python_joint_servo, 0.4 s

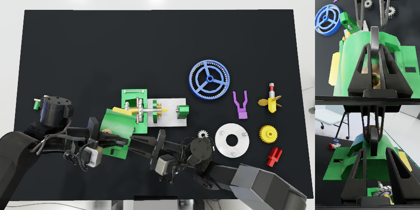R joints 54 100 -51 -63 25 -40, 298 74 256, 24 96 12, 90 -27 33, 24. L joints -23 85 -100 59 -43 89, 308 120 261, -3 -82 -57, -91 27 -33, 9. Camera 325 3 853, 14 0 -99, 0 -100 0
right.servo_j([0.945, 1.747, -0.887, -1.105, 0.433, -0.692])
right.gripper.move(0.024)
left.servo_j([-0.402, 1.490, -1.740, 1.024, -0.748, 1.553])
left.gripper.move(0.009)

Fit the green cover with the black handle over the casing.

right.servo_j([0.962, 1.782, -0.935, -1.095, 0.428, -0.689])
right.gripper.move(0.023)
left.gripper.move(0.000)
